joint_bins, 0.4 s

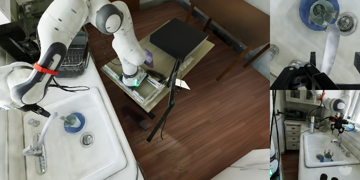R joints 0 10 -6 -108 2 119 -26, 601 -54 228, 0 1 -100, -35 93 1, 61. Camera 408 464 904, -34 -34 -87, -71 71 0

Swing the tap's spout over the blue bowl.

128 128 128 127 128 129 128 177
